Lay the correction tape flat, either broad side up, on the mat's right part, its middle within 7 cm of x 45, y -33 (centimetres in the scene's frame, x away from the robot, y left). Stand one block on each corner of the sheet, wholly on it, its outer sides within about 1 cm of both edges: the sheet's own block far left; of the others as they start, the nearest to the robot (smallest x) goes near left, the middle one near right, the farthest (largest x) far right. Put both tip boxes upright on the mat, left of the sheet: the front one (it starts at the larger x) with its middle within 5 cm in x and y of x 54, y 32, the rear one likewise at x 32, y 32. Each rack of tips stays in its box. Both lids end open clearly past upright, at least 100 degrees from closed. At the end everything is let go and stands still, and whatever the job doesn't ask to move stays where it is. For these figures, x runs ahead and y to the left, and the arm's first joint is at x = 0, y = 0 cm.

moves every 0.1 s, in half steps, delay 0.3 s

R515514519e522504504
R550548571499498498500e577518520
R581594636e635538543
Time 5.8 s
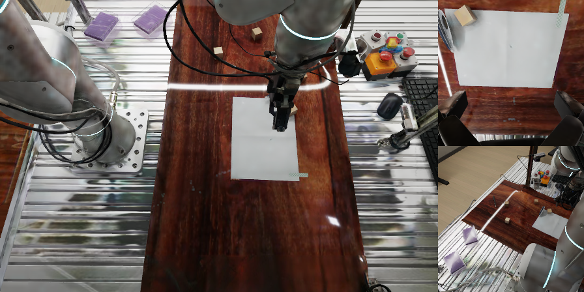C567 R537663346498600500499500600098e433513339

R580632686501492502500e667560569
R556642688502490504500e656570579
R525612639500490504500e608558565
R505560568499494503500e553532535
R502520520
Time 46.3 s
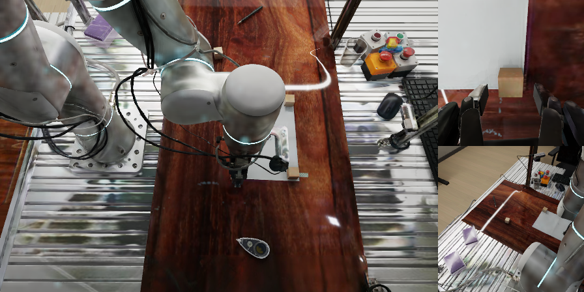C567 R514699317499600500503500600056e446517331

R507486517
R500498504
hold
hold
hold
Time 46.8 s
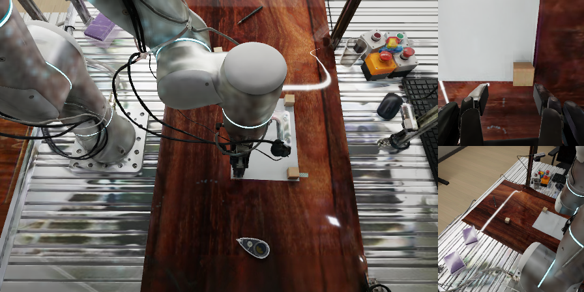C567 R515693322500600500502500600056e438514332

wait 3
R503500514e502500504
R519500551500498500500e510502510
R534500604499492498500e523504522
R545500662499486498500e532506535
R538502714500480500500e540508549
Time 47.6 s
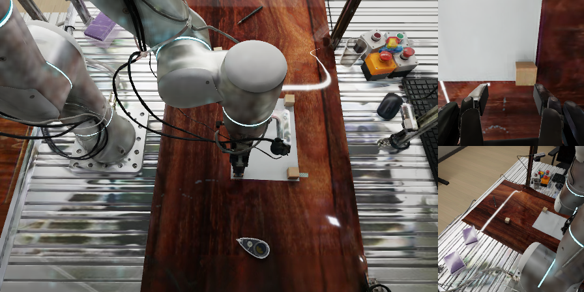C567 R515693324499600500504500600056e439514334

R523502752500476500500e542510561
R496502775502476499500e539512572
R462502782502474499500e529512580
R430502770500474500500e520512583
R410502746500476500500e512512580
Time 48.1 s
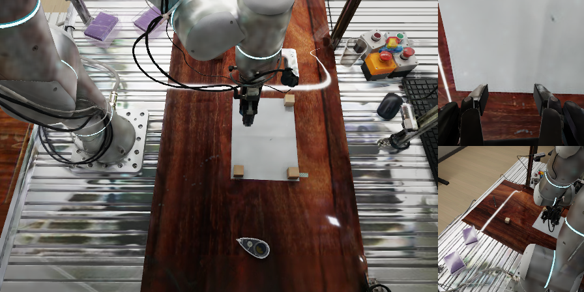C567 R522693367500600499498501600056e445516343

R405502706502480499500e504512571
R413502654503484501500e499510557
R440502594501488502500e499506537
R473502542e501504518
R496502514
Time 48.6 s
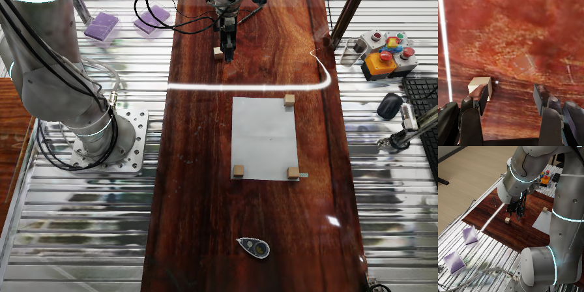C567 R505693423500600500485500599056e449518359

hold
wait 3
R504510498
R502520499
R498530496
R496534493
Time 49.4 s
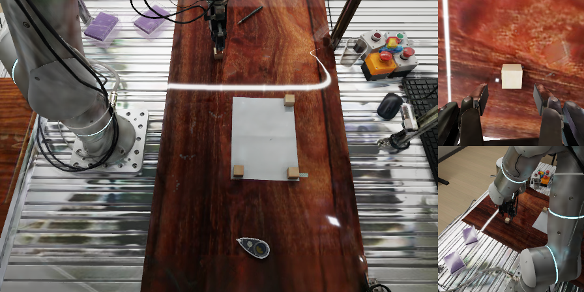C567 R499693431500600500481500598056e449519364

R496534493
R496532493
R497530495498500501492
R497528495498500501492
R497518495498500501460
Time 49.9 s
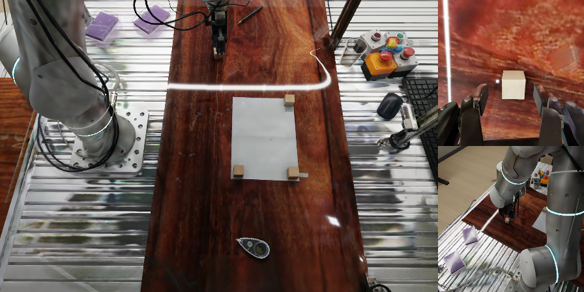C567 R500700432500600501481499598056e452522368

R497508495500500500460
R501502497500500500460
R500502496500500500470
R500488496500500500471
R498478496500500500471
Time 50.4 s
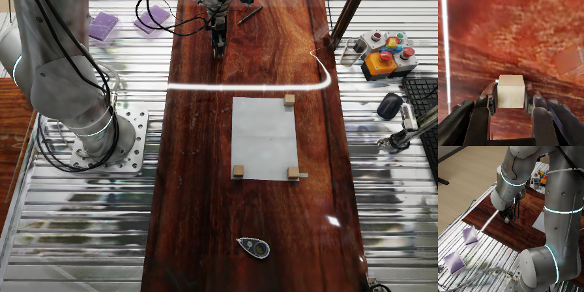C567 R499703432500600500481500598030e454523370

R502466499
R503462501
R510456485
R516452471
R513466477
